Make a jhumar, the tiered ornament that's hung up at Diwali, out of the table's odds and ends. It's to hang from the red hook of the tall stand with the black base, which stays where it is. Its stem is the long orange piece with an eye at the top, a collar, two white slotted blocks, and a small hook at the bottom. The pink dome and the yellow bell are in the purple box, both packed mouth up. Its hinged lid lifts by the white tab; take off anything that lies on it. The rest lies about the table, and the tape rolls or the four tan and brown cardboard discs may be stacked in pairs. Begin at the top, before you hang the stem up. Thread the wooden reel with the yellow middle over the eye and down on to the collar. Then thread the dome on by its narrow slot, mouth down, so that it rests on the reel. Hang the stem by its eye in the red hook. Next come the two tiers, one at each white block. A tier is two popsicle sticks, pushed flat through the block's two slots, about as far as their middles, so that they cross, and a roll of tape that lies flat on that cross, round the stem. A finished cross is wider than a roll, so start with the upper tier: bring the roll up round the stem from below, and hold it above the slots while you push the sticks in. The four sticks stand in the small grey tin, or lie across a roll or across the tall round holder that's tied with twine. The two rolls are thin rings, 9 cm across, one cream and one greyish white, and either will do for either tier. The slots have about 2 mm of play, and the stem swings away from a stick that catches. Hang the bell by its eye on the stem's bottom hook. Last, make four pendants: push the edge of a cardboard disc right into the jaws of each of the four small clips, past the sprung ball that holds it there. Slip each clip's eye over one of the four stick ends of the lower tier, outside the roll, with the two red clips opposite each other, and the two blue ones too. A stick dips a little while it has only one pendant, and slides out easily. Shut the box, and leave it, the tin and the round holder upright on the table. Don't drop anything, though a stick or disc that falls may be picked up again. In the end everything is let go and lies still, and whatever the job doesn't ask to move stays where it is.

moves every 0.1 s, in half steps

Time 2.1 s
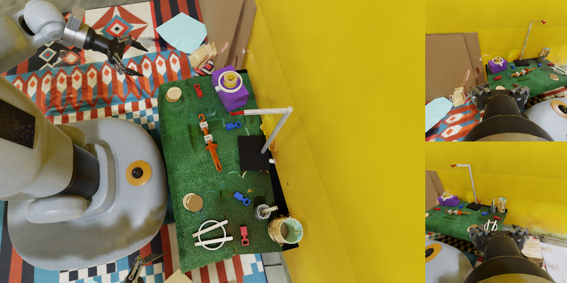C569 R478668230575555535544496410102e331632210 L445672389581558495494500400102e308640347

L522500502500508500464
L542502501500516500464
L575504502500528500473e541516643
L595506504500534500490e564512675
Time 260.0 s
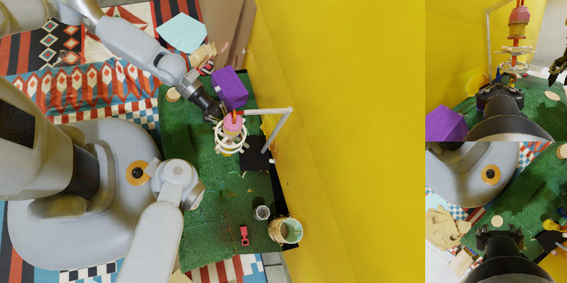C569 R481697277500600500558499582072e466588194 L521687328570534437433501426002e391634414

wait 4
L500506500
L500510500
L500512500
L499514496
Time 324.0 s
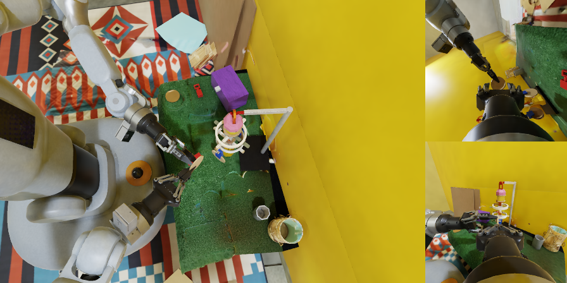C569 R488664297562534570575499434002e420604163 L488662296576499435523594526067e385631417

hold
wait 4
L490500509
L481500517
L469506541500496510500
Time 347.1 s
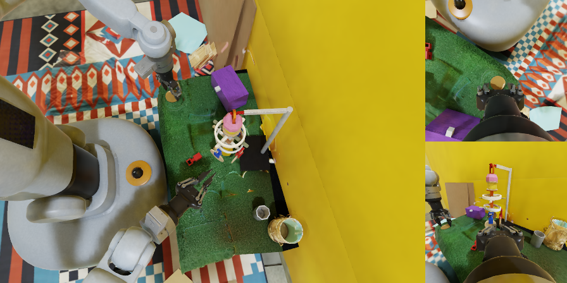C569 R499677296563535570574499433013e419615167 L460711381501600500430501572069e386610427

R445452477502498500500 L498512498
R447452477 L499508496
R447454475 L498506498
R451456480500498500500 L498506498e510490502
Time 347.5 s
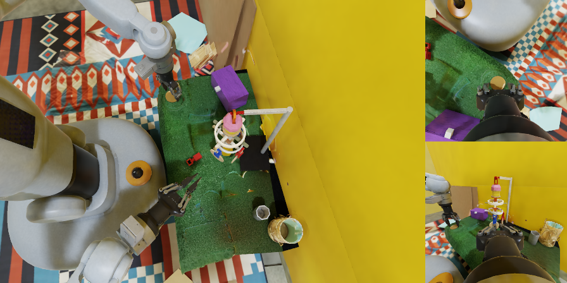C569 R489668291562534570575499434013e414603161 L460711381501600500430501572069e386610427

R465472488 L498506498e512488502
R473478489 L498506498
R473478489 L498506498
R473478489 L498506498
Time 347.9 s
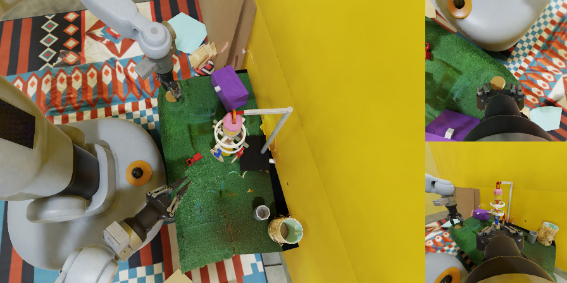C569 R484663288562535571575499434013e412595159 L460711381501600500430501572069e387608428

R477482492502498500500 L498506498
R483486493 L498506498
R485490495 L498506498
R486490498 L498506498e510490502
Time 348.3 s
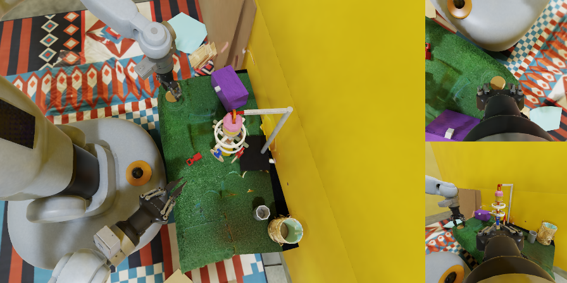C569 R481660287561534571576500435013e411589158 L460711381501600500430501572069e387608428

R488490498 L498506498e510490502
R488492496 L498506498
R488492496 L498506498
R490492496 L498506498
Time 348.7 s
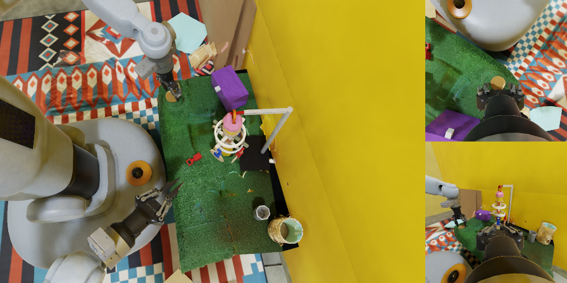C569 R479659286561534571576500435013e410587158 L460711381501600500430501572069e388606428

R496494499 L498506498
L498506498
L498506498
L498506498
L498506498
L498506498
L498506498
L498506498
L498506498
L498506498
L498506498
L498506498
L498506498
L498502498500500502492
L498498498500500502492
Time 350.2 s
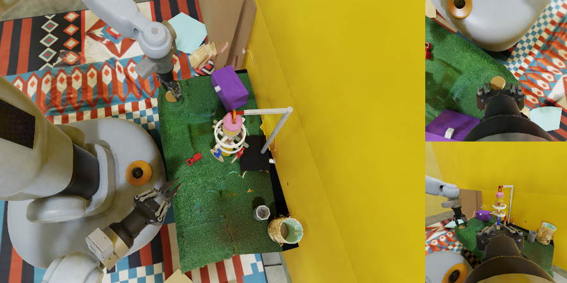C569 R478658286561534571576500435013e410586158 L460711381501600500430501572066e388606428

L498500498500500500484
L498500498500500500484
L498502498500500500488
L496502497500500500493
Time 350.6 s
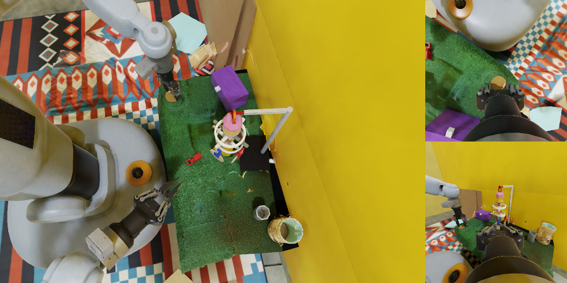C569 R478658286561534571576500435013e410586158 L460711380501600500430501571056e388606428

L496502497500500502493
L498502498500500502493
L498502498
hold
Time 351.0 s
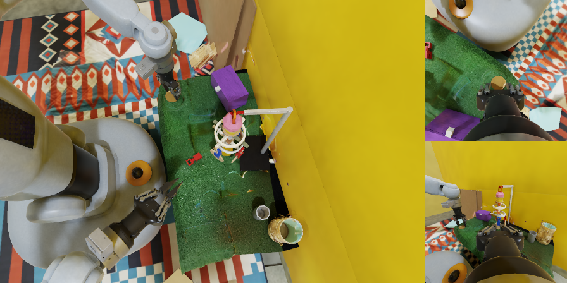C569 R478658286561534571576500435013e410586158 L460711380501600500430500571056e388606428

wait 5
L498490500
L498476500
L503450492499502496490
L510432488497502491490
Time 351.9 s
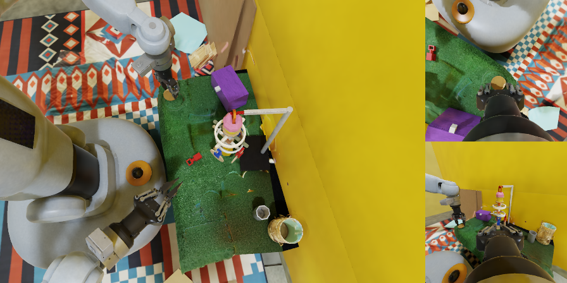C569 R478658286561534571576500435013e410586158 L459705379501600499430501572056e386604429

L524436451486504475490
L536444421476506462490
L528450407474508461490
L526452405474508459490
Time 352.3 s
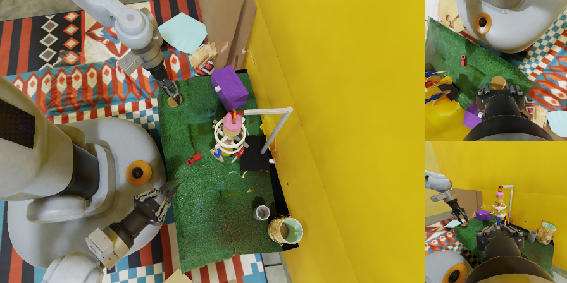C569 R478658286561534571576500435013e410586158 L466694364526595483437531571056e378599431

L526454405474508459490
L522456404474508461490
L524456405474506461490
L520460406474506461490
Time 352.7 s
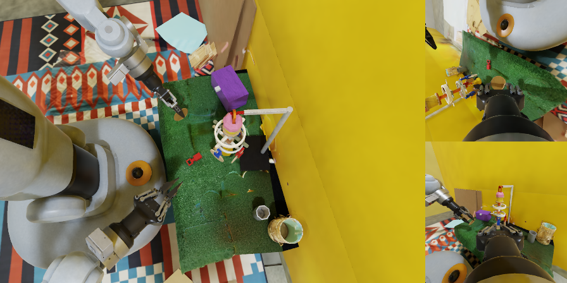C569 R478658286561534571576500435013e410586158 L474684344552577464455561565056e372598431

L520460406474508461490
L520462406474508463490
L522460402474508461490e506556489
L522462404472506461490e509570483
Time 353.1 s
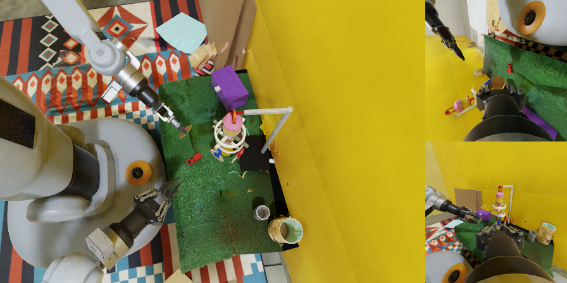C569 R478658286561534571576500435013e410586158 L479675324569550448481583553056e373606429

L525462409472506463490
L529462412474506461490
L529462410474506461490
L527466409474506463490
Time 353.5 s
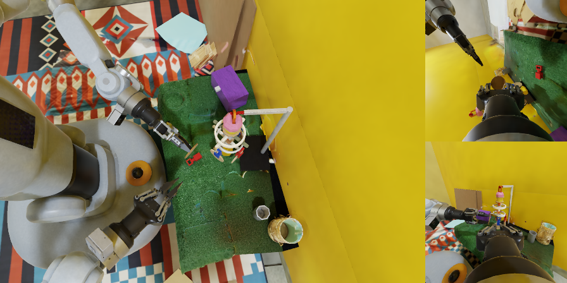C569 R478658286561534571576500435013e410586158 L485665305576515437510593535056e379622423

L524476431479504470490e522584453
L518486450486502477490e513566458
L513492482494500489490
L509496497
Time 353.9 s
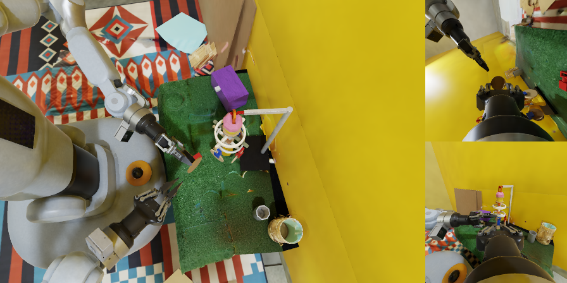C569 R478658286561534571576500435013e410586158 L487662296576500435522594526056e382633416

L506496503
L504496503
L504496503
L504496503
L502496502
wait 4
R510508516500500500508
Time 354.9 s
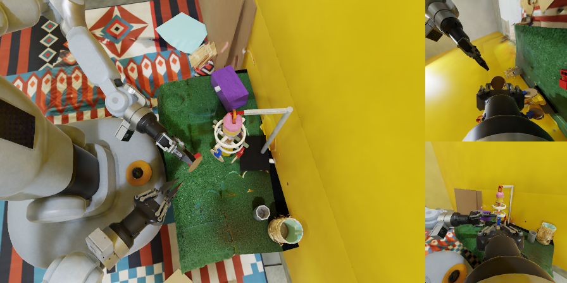C569 R478659286561534571576500435014e410587158 L488662296576500435523594527056e382633416

R519516532500500500508
R518510525500500500505
R519508519
R521510520
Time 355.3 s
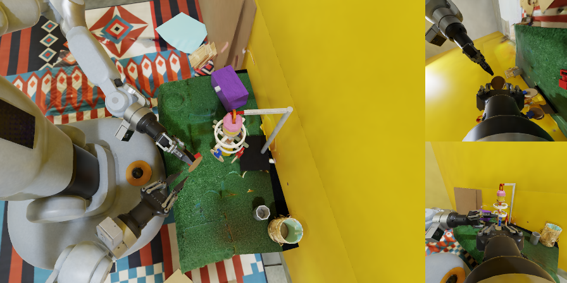C569 R482661291561535571576500435020e412596159 L488662296576500435523594527056e382633416

R514506514
R512506512
R514508514
R514506514
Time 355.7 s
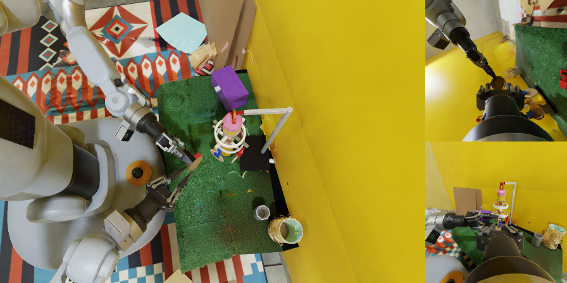C569 R484662294561535571576500435020e413601161 L488662296576500435523594527056e382633416

R509504508
R507504505
R509506508
R511504510
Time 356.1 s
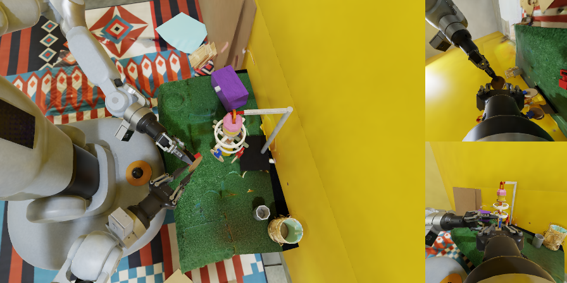C569 R485663296561535571576500435020e414604161 L488662296576500435523594527056e382633416

R511504510
R509504510
R505504505
hold
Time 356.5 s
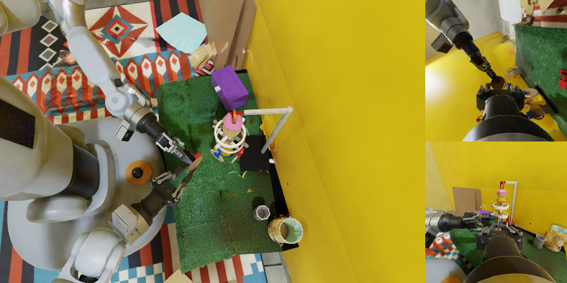C569 R486664297561535571576500435020e415606162 L488662296576500435523594527056e382633416

hold
hold
R502502500500502500481
R500500500500502500481
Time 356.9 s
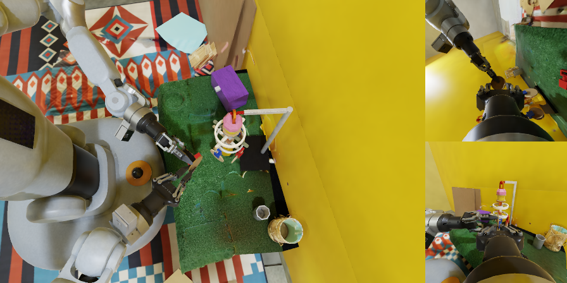C569 R487664297561535571576500435007e415607162 L488662296576500435523594527056e382633416

R500500500500500500490
R498502502
hold
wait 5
L500500498500500500515
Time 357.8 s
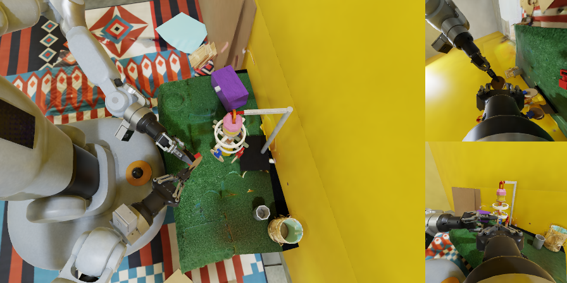C569 R487664297562534571576500435002e415607162 L488662296576500435523594527057e382633416

L500500498500500500515
L500500500500500500512
L500500500500500500505
hold
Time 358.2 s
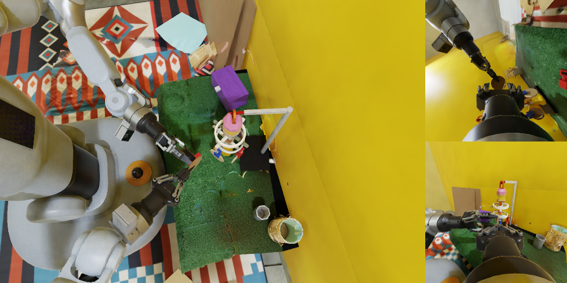C569 R487664297561535571576500435002e415607163 L488662296576500435523594527068e382633417

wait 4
L491500507
L481500515
L469502529505500507500
L461502538511498516500
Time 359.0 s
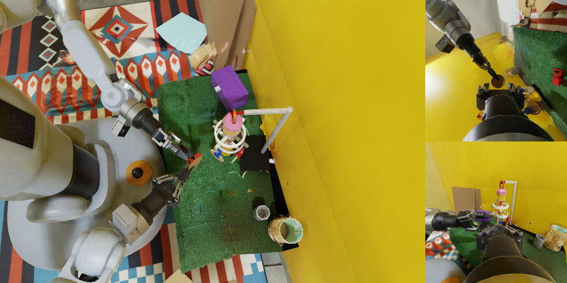C569 R487664297561535571576500435002e414605162 L484662301577504436519594529068e379628420

R490500454 L475498528523498532500
R477500407 L491492515533500544500
R471510382 L503480509535500542500
R469512383 L505488509536500540500
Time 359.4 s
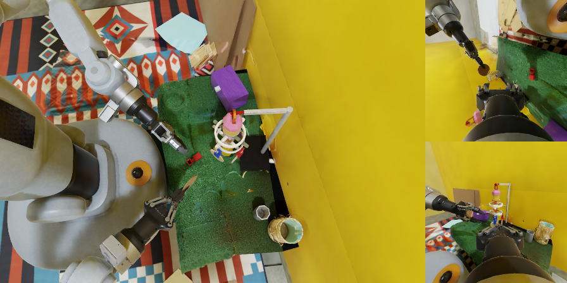C569 R483662280561533572576500435002e410587158 L482666306569546444487584552068e382619424

R482512428 L505504507534500540500
R492514472 L509510510536500540500e595528467
R496502499 L510524512535500542500e613532454
L518530513535498542500
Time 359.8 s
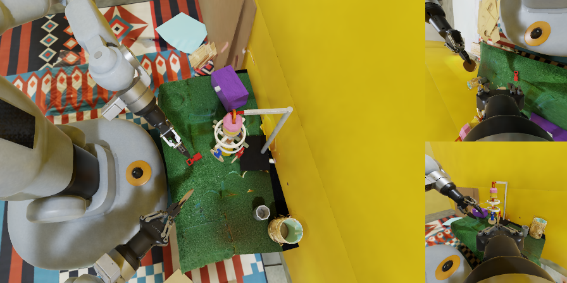C569 R481664274561535571576500435002e409578158 L481672309547579461462558572068e402623417

L517544517537498545500
L516552515537498545500
L515570519537496545500
L513582518539496547500e620450425
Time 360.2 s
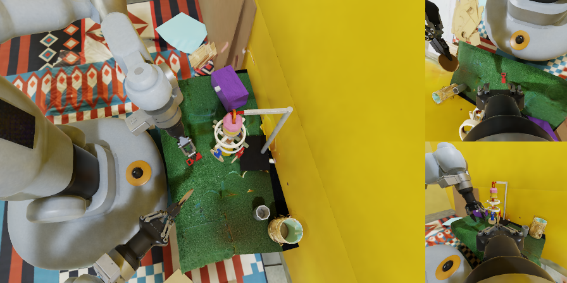C569 R481664274561535571576500435002e409578158 L482684311516598485447521582068e427623402

L509574518532496540500e601428444
L518556527526496525500
L509532520514498513500
L503512509505500505500e513482494
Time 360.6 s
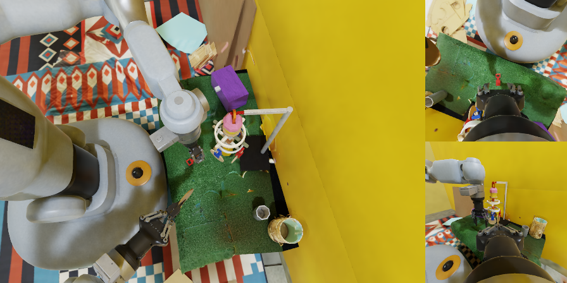C569 R481664274561535571576500435002e409578158 L483693313500600499444501583068e440614394

L501502504e506486501
L502502502
hold
hold
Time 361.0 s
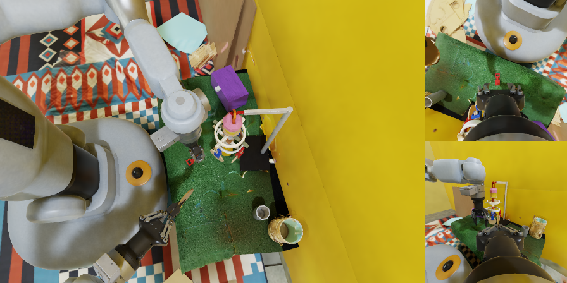C569 R481664274561535571576500435002e409578158 L483693314500600500444500583068e441613394

L500528500500500500492
L502548502500500500492
L497544504502500502484e506486499
L500534502500500500484e512472498
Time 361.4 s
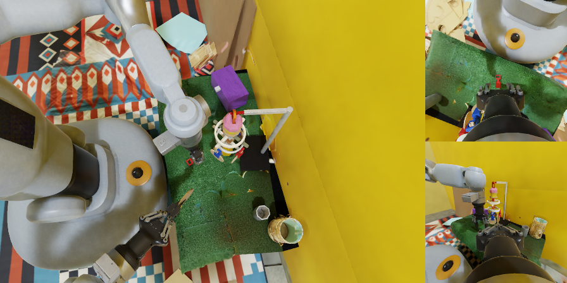C569 R481664274561535571576500435002e409578158 L483701313500600499444501583057e441613393

L505528507502502498484
L499528508502500500489
L500522502500500500493e511478496
L500518502e515466496
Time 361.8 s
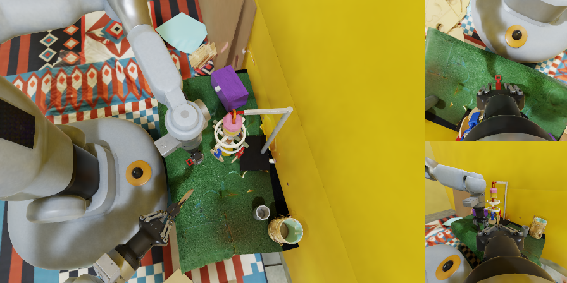C569 R481664274561535571576500435002e409578158 L483706313500600499445501583045e442610393

L505512507
L501512504
L500512502
L500514502e511478494
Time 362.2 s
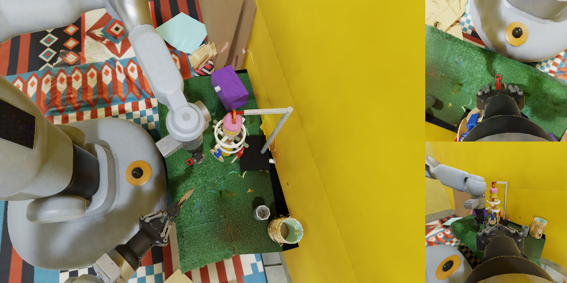C569 R481664274561535571576500435002e409578158 L483708314500600499445501583045e444608392

L500514502e513472492
L503506507
L501502504
hold
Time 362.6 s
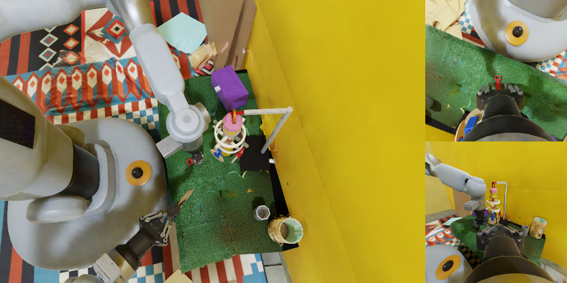C569 R481664274561535571576500435002e409578158 L483709314500600499445501584045e445605391

hold
L500500500500500500464
L500500500500500500464
L500500500500500500475
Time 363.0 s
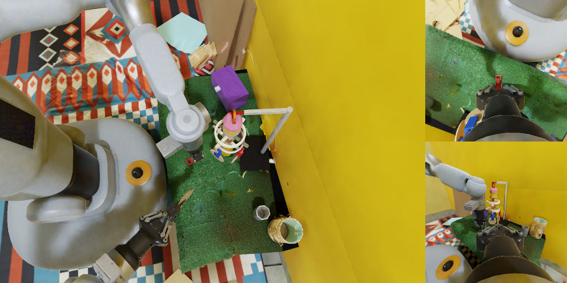C569 R481664274561535571576500435002e409578158 L484709314500600500445501583019e445605391

L500500500500500500490
L500500500500500500490
L500500500500500500490
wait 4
L500486500
L500472500
L501448504496498499490
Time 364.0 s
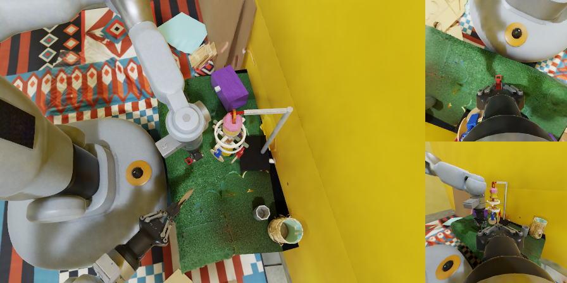C569 R481664274561535571576500435002e409578158 L483706314500600499445501583020e444603393

L503428507494494501490e491452529
L502416525474478500490e448456579
L501412543456464499490
L499418555451458502490
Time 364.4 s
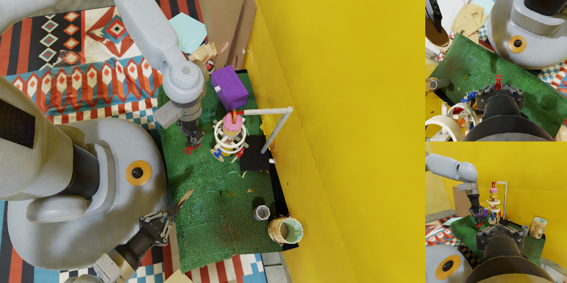C569 R481664274561535571576500435002e409578158 L483689320501597477430517569020e431597409

L496418534449460502490
L497424520447460501490
L500430514449460502490
L497436504449460502490e387522544
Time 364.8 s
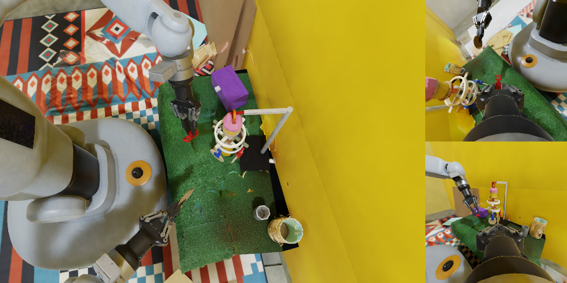C569 R481664274561535571576500435002e409578158 L483674323512581443413536534020e407598424

L498440500449458502490e391522534
L495444491449460504490
L496446485449460504490
L497450479449460504490
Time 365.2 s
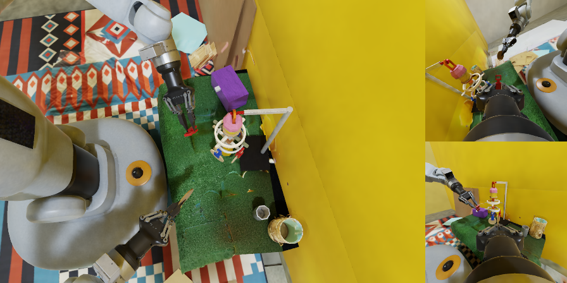C569 R481664274561535571576500435002e409578158 L485661321532555423409540490020e388600429

L494456473451462504490
L492458462451462504490
L491460454449462504490
L492466440449462504490e482548489
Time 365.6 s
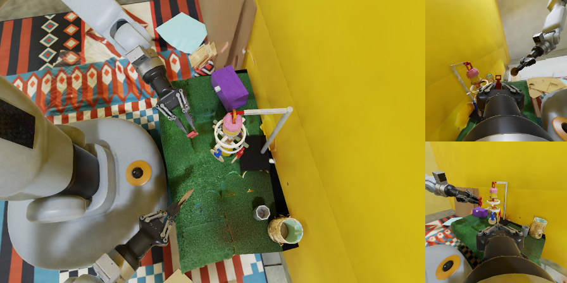C569 R481664274561535571576500435002e409580158 L487651314557526422418527450020e380604429

L492474428448462506490e499574480
R513500545 L492470414446464505490
R524498589 L495474410448464506490
R531484617505498497499 L501488431469480503490
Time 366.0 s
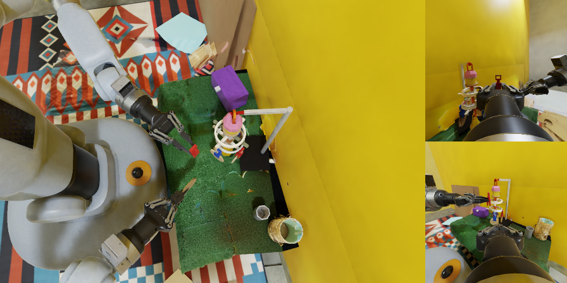C569 R483666285561537570576500435002e411591158 L488646298576502435435503424020e384621423

R535482617505498497499 L507498457489498502490
R525484569 L516500490
R512486522 L508496499e497510495
R506498499
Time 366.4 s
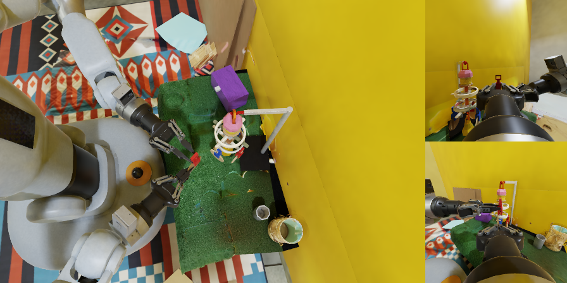C569 R486664297560535572576501435002e414606162 L489646295576501435435501424020e386627420

R506500499
R506500499
R504498499
hold
